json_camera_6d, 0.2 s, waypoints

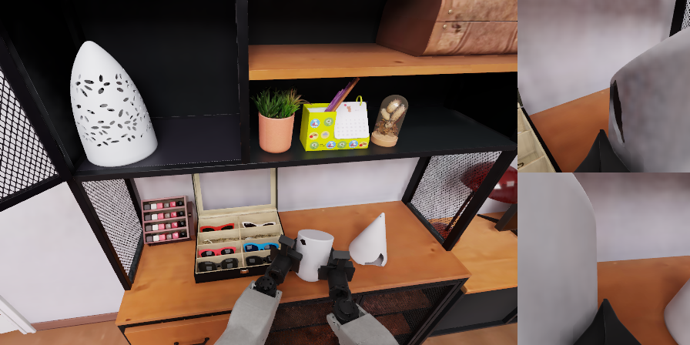R 242 260 854, 6 -58 81, 100 4 -5, 0. L 128 235 878, 52 -50 69, 85 30 -42, 0. Base. Camera 813, 1 -82 -58
{"right": {"position": [0.242, 0.260, 0.854], "rotation": [0.003, -0.816, -0.578, 0.998, 0.040, -0.051], "gripper": 0.000}, "left": {"position": [0.128, 0.235, 0.878], "rotation": [-0.004, -0.810, -0.587, 0.853, 0.304, -0.425], "gripper": 0.000}, "base": [0.000, 0.000, 0.000]}

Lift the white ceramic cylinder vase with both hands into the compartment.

{"right": {"position": [0.239, 0.252, 0.845], "rotation": [-0.006, -0.835, -0.550, 0.998, 0.028, -0.055], "gripper": 0.000}, "left": {"position": [0.128, 0.226, 0.869], "rotation": [0.016, -0.827, -0.561, 0.852, 0.305, -0.426], "gripper": 0.000}, "base": [-0.001, 0.000, 0.001]}
